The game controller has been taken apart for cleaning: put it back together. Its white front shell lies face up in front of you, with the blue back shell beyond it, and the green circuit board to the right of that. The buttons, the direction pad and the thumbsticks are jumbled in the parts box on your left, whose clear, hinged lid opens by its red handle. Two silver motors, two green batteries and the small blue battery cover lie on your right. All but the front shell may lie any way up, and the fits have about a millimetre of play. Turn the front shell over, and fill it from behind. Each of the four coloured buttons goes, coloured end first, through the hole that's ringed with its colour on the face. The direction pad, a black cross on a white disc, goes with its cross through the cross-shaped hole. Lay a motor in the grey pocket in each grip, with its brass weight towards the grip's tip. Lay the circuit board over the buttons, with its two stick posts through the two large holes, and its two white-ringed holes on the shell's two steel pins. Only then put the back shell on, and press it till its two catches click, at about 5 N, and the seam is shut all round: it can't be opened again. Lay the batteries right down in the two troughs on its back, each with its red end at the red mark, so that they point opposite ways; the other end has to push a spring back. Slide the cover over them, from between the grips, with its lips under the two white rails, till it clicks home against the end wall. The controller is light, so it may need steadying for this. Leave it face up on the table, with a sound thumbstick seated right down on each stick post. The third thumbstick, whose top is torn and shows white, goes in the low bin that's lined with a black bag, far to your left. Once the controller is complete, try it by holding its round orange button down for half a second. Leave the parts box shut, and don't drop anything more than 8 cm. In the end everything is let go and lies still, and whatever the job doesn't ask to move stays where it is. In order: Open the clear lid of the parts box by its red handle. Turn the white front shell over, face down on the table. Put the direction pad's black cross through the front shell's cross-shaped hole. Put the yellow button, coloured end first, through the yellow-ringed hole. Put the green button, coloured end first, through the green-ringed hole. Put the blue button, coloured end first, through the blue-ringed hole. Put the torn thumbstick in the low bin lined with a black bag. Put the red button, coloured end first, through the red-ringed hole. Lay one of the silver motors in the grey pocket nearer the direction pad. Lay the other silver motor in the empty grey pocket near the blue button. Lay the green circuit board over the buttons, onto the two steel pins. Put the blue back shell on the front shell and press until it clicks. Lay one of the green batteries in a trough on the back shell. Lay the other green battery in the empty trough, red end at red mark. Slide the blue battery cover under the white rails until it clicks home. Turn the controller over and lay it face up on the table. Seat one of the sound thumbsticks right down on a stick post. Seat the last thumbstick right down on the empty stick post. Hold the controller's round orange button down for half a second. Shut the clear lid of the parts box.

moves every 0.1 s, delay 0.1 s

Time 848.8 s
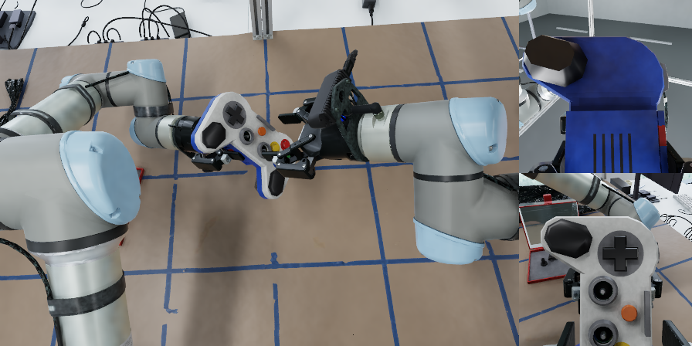C565 R492634328423555532539499592074 L486641331583456465539500592074

R491507504499501499514
R490508505500500499514
R490507505500500499505
R490507505
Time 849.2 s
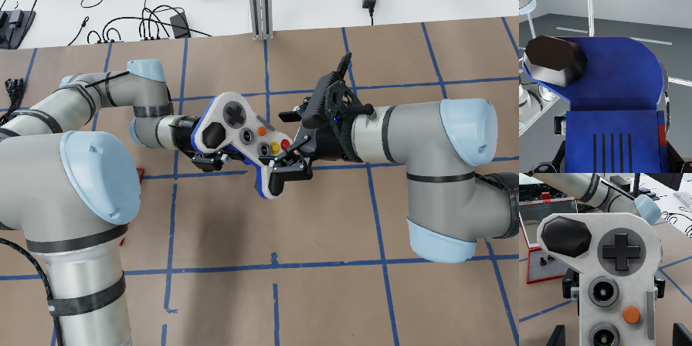C565 R490636328424556532539500592088 L486641331583456465539500592074

R491506505
R492505505
R492505504
R493504504
